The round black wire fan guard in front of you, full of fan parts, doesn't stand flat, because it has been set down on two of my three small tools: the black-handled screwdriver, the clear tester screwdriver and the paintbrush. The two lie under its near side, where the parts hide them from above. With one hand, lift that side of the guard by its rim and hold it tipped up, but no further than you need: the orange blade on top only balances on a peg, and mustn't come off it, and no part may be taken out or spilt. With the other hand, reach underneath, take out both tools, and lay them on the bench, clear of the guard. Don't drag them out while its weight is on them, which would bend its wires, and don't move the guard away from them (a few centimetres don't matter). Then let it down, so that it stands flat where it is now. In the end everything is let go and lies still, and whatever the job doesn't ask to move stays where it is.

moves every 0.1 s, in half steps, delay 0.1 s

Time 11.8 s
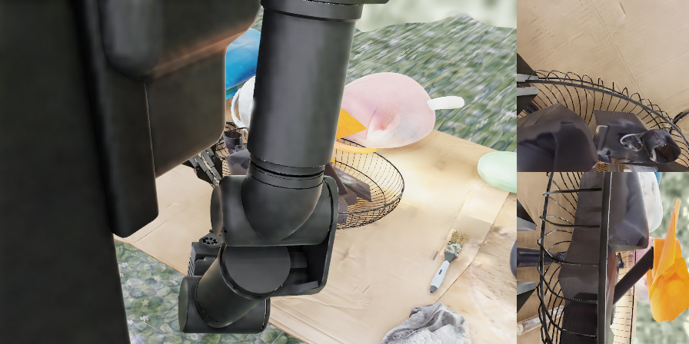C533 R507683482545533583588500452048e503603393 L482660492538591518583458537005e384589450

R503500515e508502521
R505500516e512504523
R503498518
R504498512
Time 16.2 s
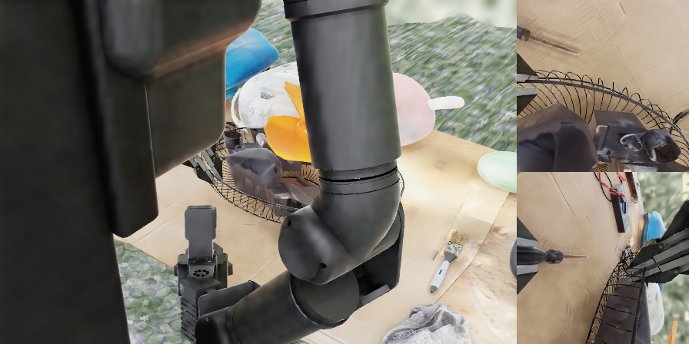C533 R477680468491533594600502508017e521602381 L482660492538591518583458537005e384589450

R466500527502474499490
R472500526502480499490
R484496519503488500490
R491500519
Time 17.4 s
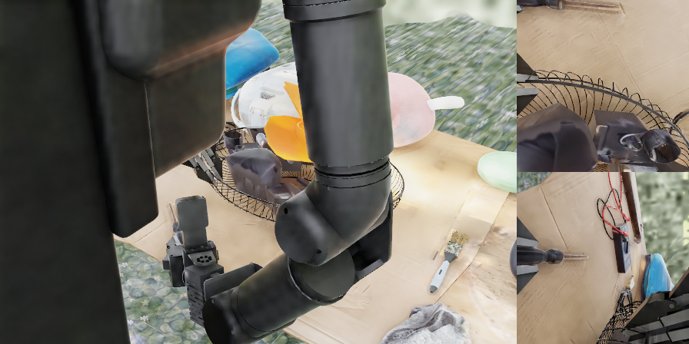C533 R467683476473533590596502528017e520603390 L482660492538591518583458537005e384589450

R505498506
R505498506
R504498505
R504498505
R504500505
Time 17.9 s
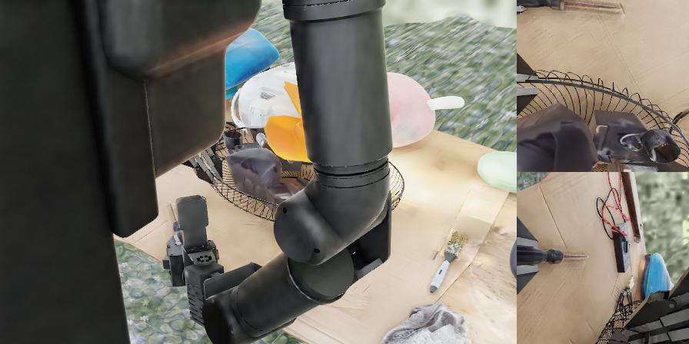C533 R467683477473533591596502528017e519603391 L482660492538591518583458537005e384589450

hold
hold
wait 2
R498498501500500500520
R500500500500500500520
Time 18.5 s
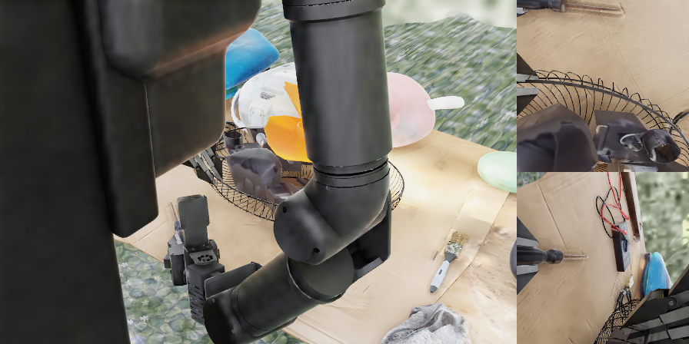C533 R468683477473533591596502528018e519603391 L482660492538591518583458537005e384589450

R500500500500500500517
R502502499500500500505
hold
hold
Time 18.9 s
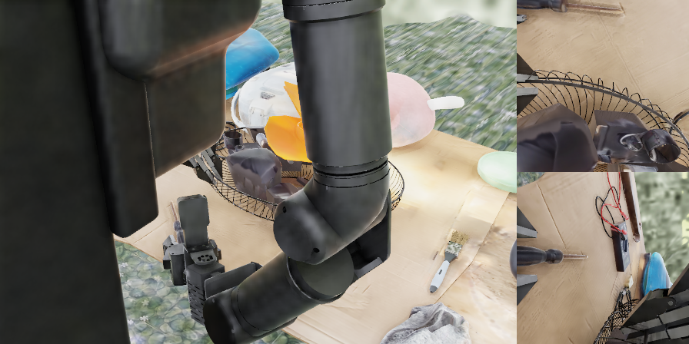C533 R468683477473532591596502528035e520603390 L482660492538591518583458537005e384589450

hold
R507484475
R516470451
R540476443500512500500
R556484454500526500500
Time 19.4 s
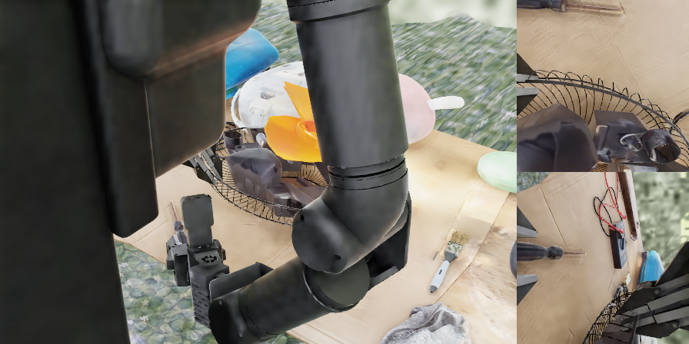C533 R471680472475532591597501526035e524602385 L482660492538591518583458537005e384589450

R542490472500522500500
R546496481500524500500
R563498489500532500500
R543502488497522500500
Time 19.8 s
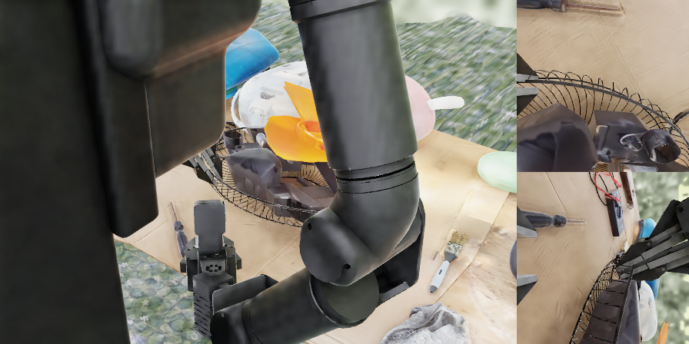C533 R482677468493531595600501507035e525600379 L482660492538591518583458537005e384589450

R544504485497524500506
R562500487500534500506
R542502489500522500505
R542502489500522500500e479498485
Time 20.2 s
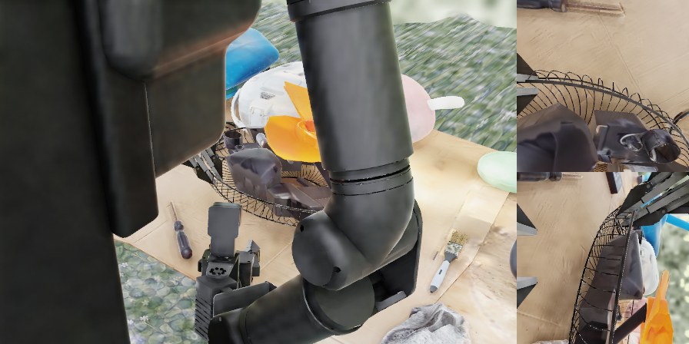C533 R493678466511532594599501488040e524600377 L482660492538591518583458537005e384589450

R561500488500532500500e477498485
R543502488498524501500
R536504491498520501500
R542502494500522500500
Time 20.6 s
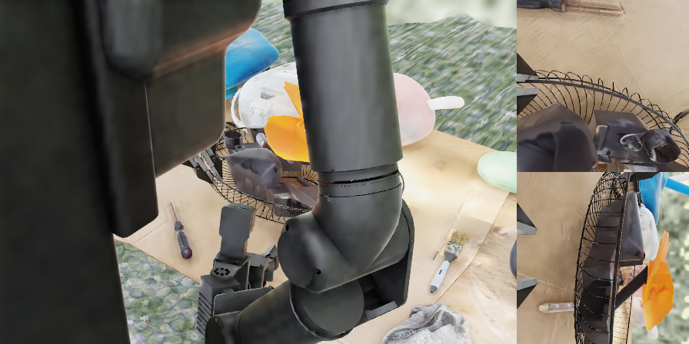C533 R503678464527532591596501471041e521600375 L482660492538591518583458537005e384589450

R544504495500520500500
R534504495499516498500
R525504497499512498500
R519504499500508500500
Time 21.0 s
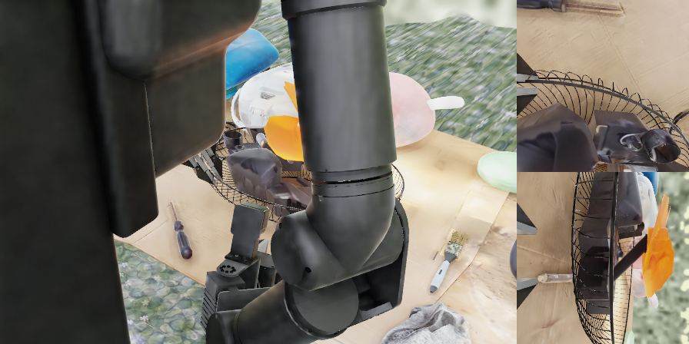C533 R511678464539532586591500459041e519600376 L482660492538591518583458537005e384589450

R519506499500508500500
R517506500500506500500
R516504501500506500500
R514502499
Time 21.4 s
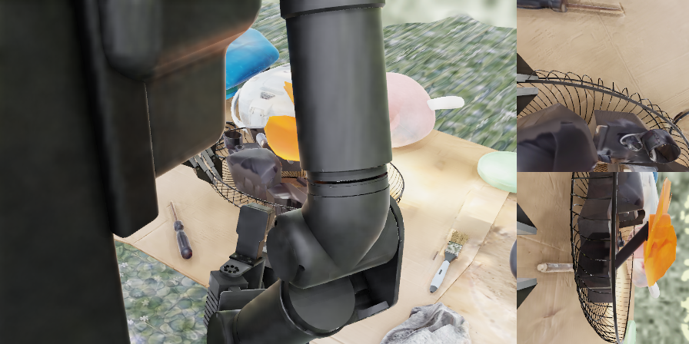C533 R514679464543532584589500454041e518601377 L482660492538591518583458537005e384589450

R513502501500506500500
R513502501
R507502500
hold
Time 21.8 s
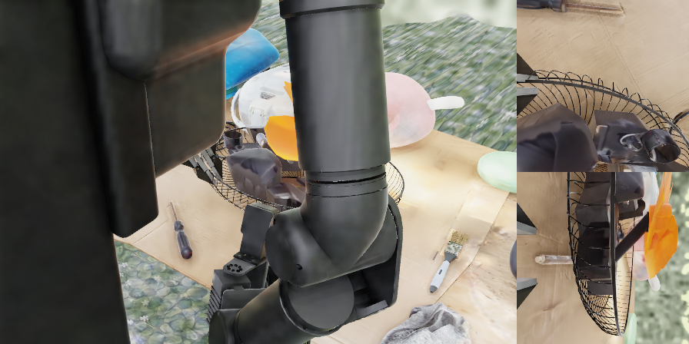C533 R517679464546532583588500452041e518601378 L482660492538591518583458537005e384589450

hold
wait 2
R510506517
R520510535
R527510547500502500500
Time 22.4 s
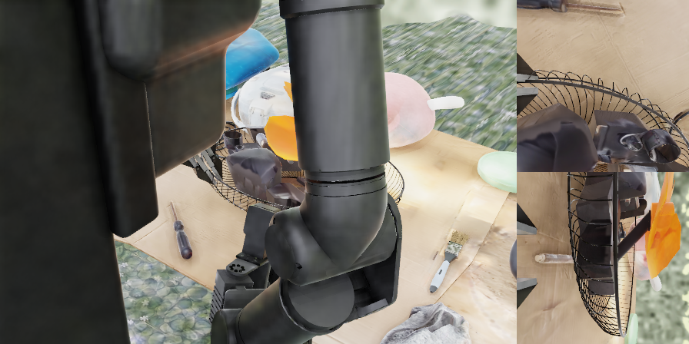C533 R518680466545532583588500452041e518601379 L482660492538591518583458537005e384589450

R523510542
R520508535
R517506527
R512504521
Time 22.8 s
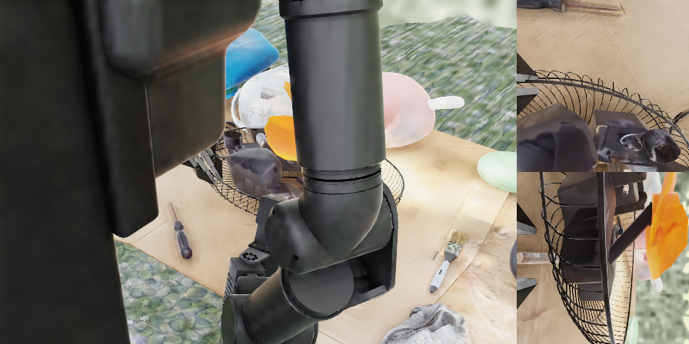C533 R522682473546532583587500451041e518603385 L482660492538591518583458537005e384589450

R510504517
R508504514
R508502514
R507502512
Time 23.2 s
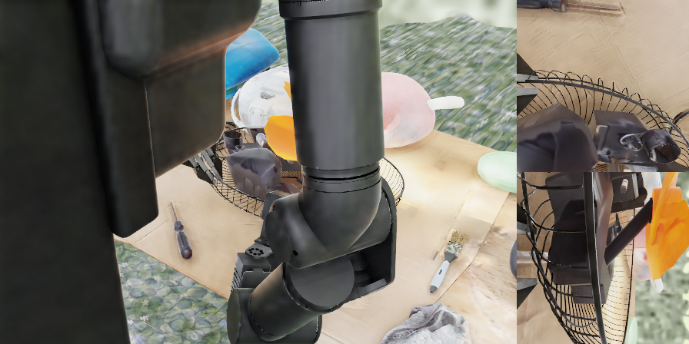C533 R524683477546532583587500451041e518603387 L482660492538591518583458537005e384589450

R508502514
R507502512
R503502508500502500460
R501502502500502500460
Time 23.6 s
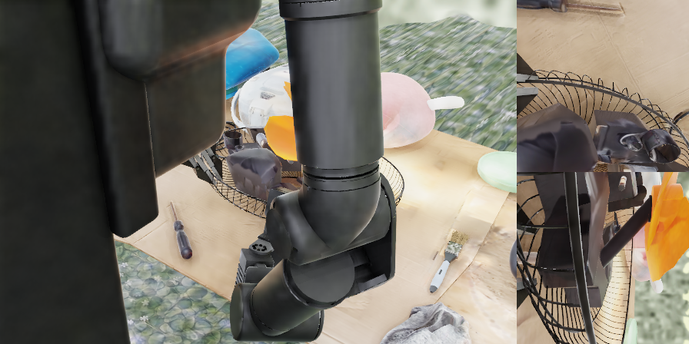C533 R526683479546532583587500451036e518603389 L482660492538591518583458537005e384589450

R500500500500500500471
R502500499499500498490
R502500499499500498491
R500500500500500500491
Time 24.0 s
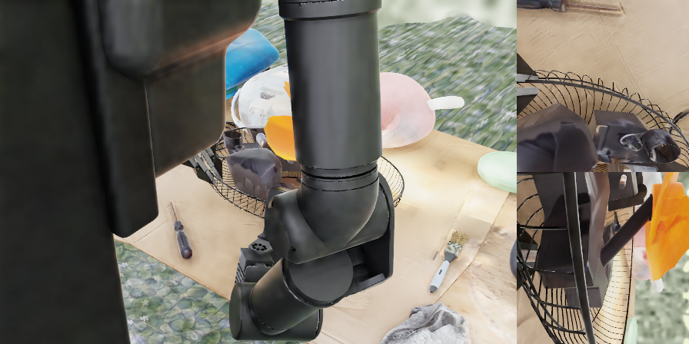C533 R526683479547532582587500450011e518603389 L482660492538591518583458537005e384589450

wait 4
R487496475
R472492451
R459496433
R457496430
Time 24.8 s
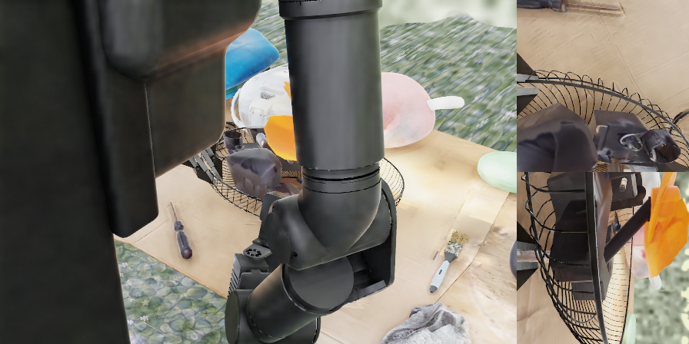C533 R523682474547532582587500450011e518603386 L482660492538591518583458537005e384589450

R458496432
R471498454
R484498450
R493494439500502500490
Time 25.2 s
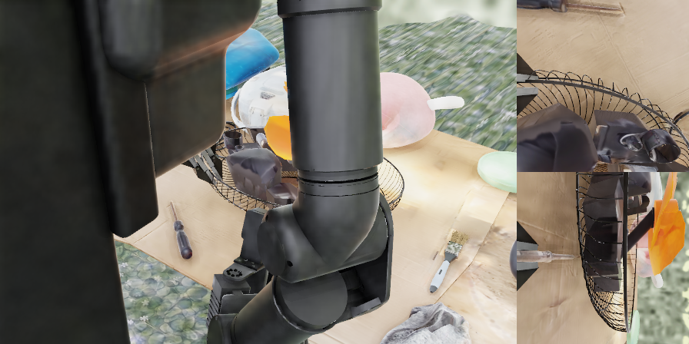C533 R517681463547532582587500450011e516601379 L482660492538591518583458537005e384589450

R490498421498504501490
R491500450
R508504453498502501490
R527500446500504500490
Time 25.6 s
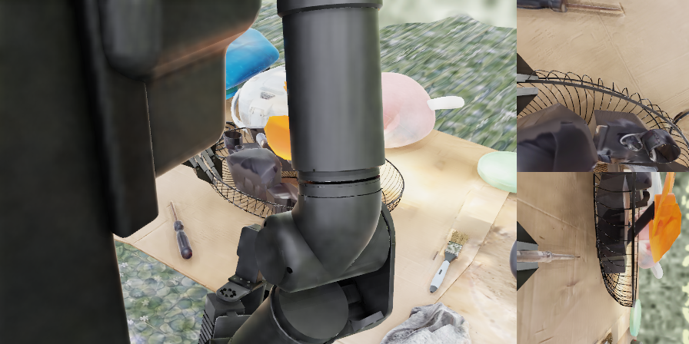C533 R516680451549532581586501448011e516599374 L482660492538591518583458537005e384589450

R537504429497506500490
R523502454
R522502459497504500490
R528500457500506500490
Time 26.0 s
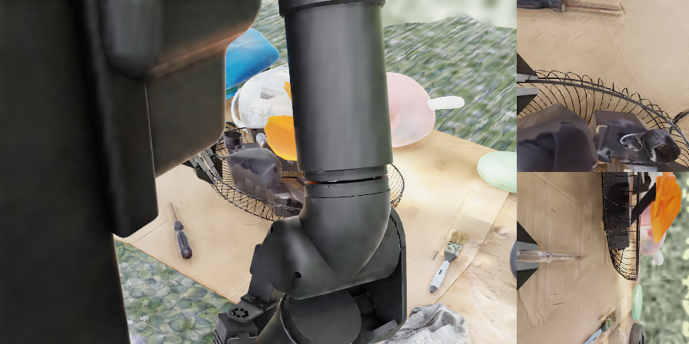C533 R522680441551532579584500446011e517598370 L482660492538591518583458537005e384589450

R530502453500506500490
R523502461
R518502470497504500490
R516506478
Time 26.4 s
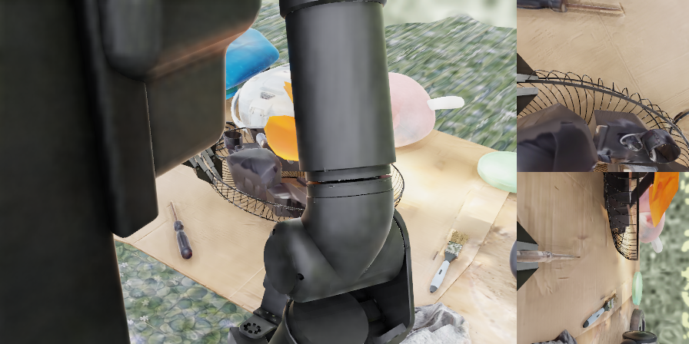C533 R527680434554532578582500443011e517597368 L482660492538591518583458537005e384589450

R513508483
R511508487
R510508493
R510508493e483504510
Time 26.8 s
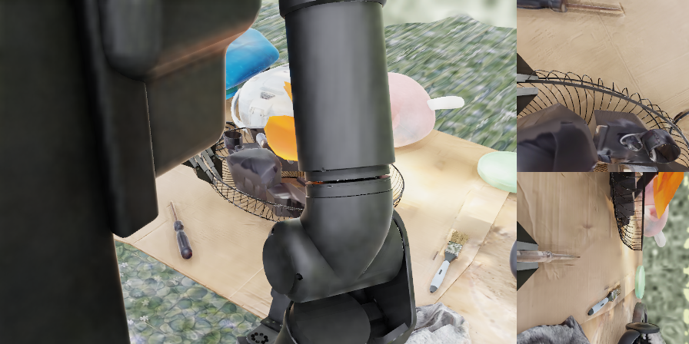C533 R530682430555533577582500442011e517597368 L482660492538591518583458537005e384589450

R510508493
R509508489
R504504492
hold
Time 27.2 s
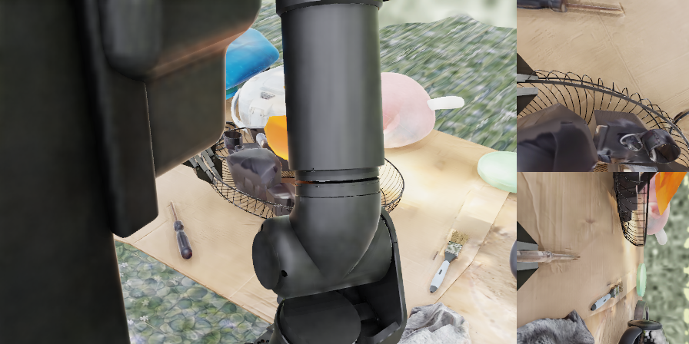C533 R532683429555533577582500442011e515598370 L482660492538591518583458537005e384589450

hold
hold
R500500500500500500520 L499508498500500497495
R500500500500500500520 L496518498503502493495
R500500500500500500516 L491532494503502490495
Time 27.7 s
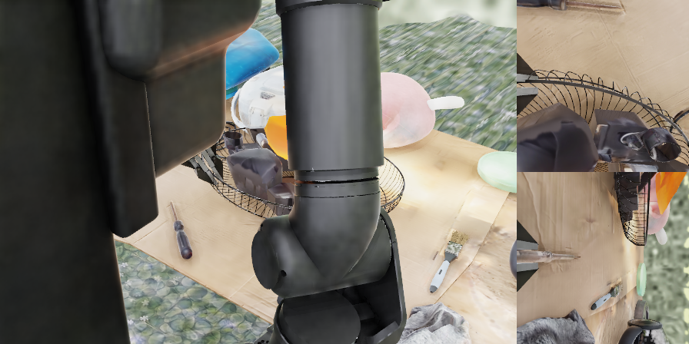C533 R532683429555533577582500442019e515598370 L482661492540590518582456536005e384588450

R500500500500500500505 L487540492503500490496
R493484490 L486544491503500490496
R487466482 L486544491505500489496e485492511
R481448474498494504500 L485542493505500489496e488496511
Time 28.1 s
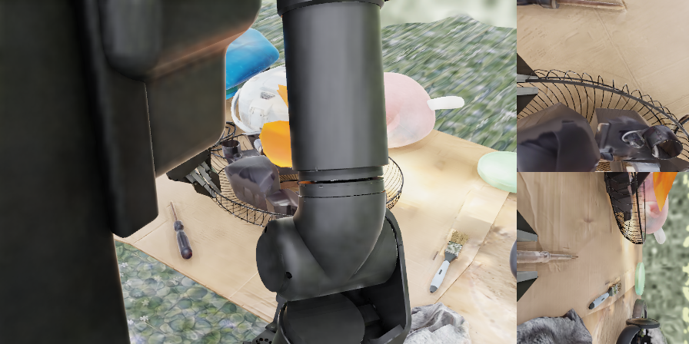C533 R531680428555533577581499442029e519595365 L481669492549584522577446534005e381587450

R480436473495490506500 L489540491503502490496
R484444477494492505500 L491530491
R481444477495492506500 L493526493500500497495
R478438476495490506500 L495526494501500494495
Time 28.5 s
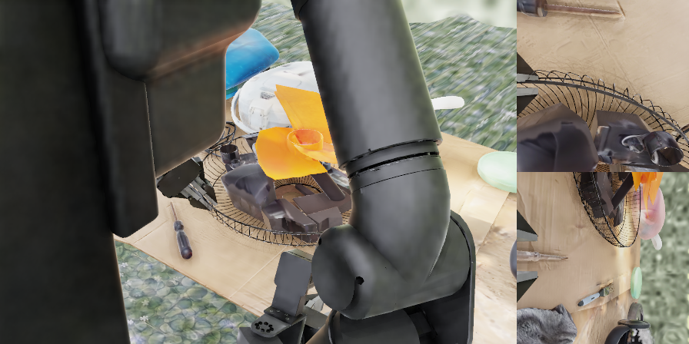C533 R529670424551537578584499446029e528586352 L479674492553581524575442532006e380586452

R484450477494492505500e531448455 L497522492
R485460483495494504500e523456466 L500510493499500498529
R487460485495496504500 L500506493499500498529
R492476489 L484486485497500500524
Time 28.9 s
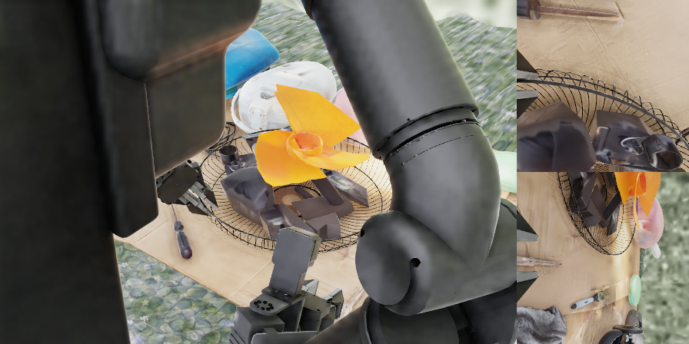C533 R526661421546541579586500450029e534577345 L479676492555579525573439531019e380586451

R496492495 L466466477497500502508
R498500497 L460454475498502504508
L464456474497502502506
L471464477
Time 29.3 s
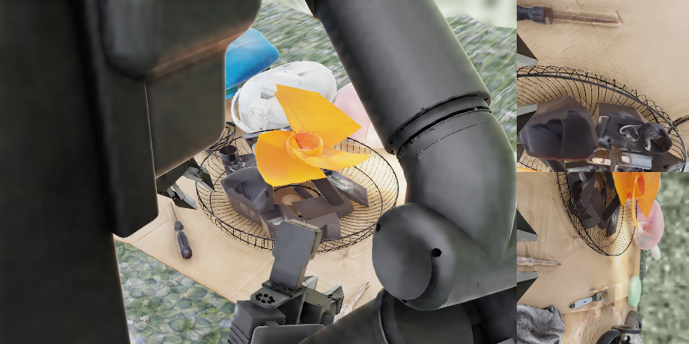C533 R525659420545542579587500450029e537575344 L475668490556579526572438532038e375581450

L473474480
L478482484
L481486484498502504505
L484488485498502504505
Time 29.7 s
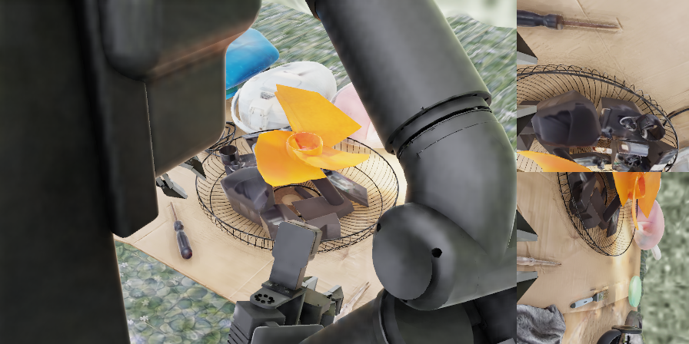C533 R525659420545542579587500451029e537575343 L472661489556579526572438532040e370576450

L488490487
L489494488
L489494488
L486494488
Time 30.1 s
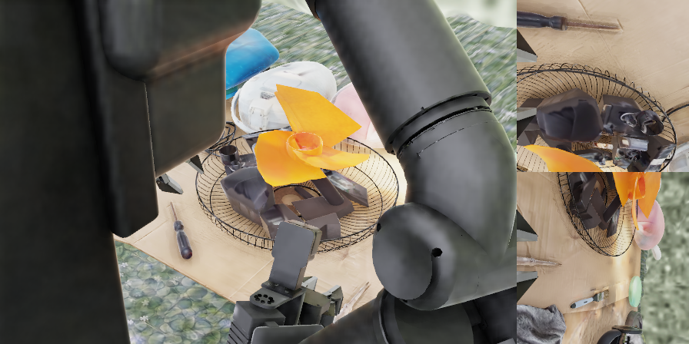C533 R525659420545542579587500451029e537575343 L471658488556579525572438531044e368573449

L486494488
L489500488
L493504490
L493506490
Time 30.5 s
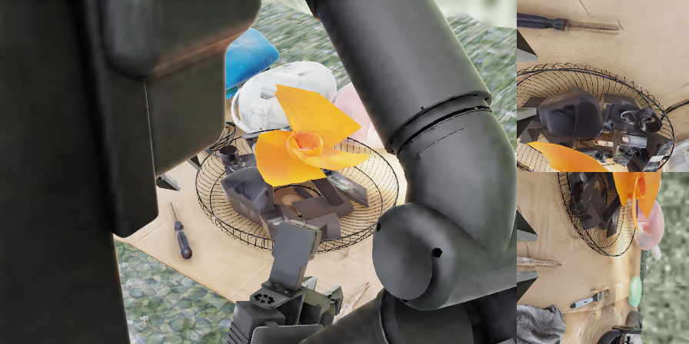C533 R525659420545542579587500451029e537575343 L470656488556579525572438531044e367572449

L494506492
L493508490
L494508492
L494506492
L496504495
L498504497
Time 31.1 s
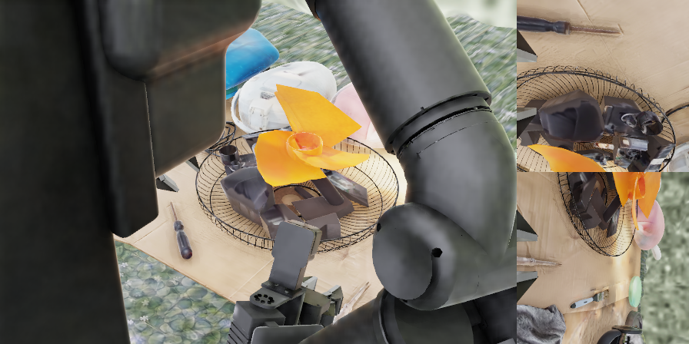C533 R525659420545542579587500451029e537575343 L469656487555579525573439532044e367572449

hold
hold
hold
hold
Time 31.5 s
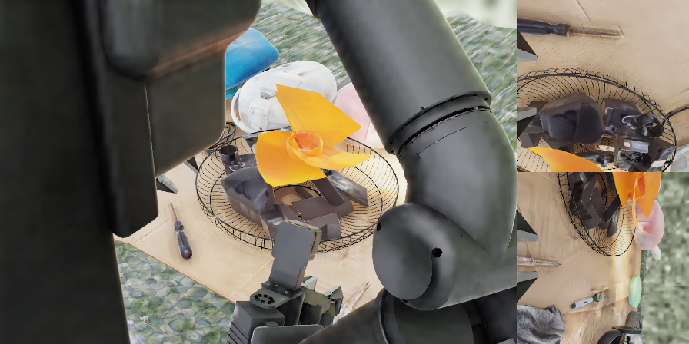C533 R525659420545542579587500451029e537575343 L469657487555580525573440532044e367572449

hold
hold
hold
hold
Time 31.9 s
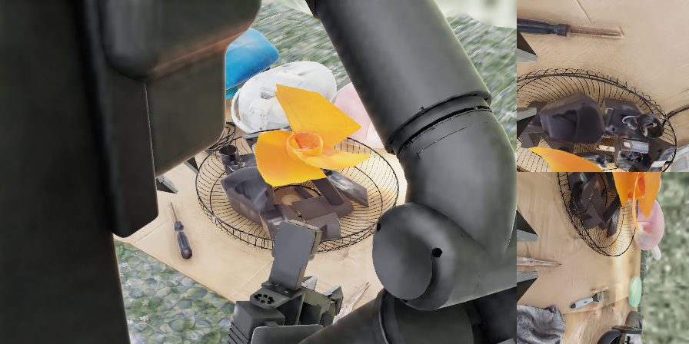C533 R525659420545542579587500451029e537575343 L469657487555580524573440532044e367572449

hold
hold
hold
hold
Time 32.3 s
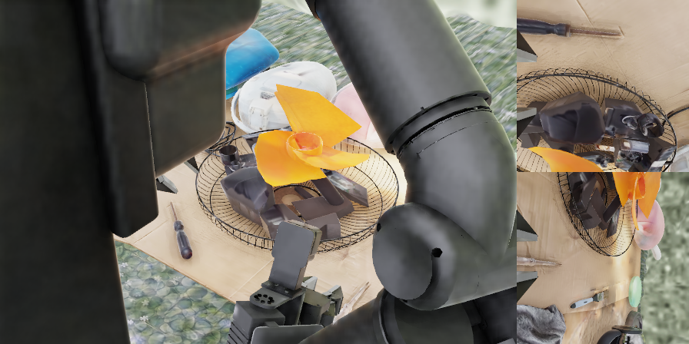C533 R525659420545542579587500451029e537575343 L469657487555580524573440532044e367572449

hold
hold
hold
hold
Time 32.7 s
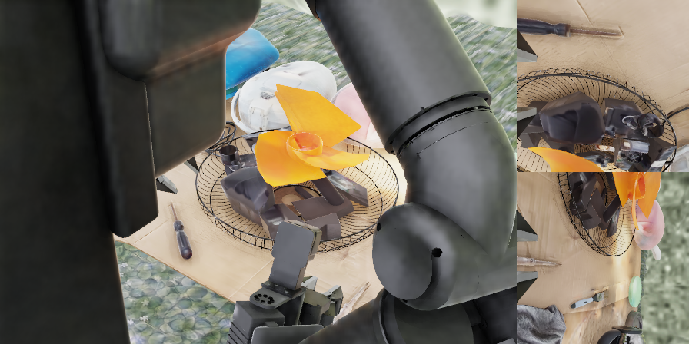C533 R525659420545542579587500451029e537575343 L469657487555580524573440532044e367572449

done
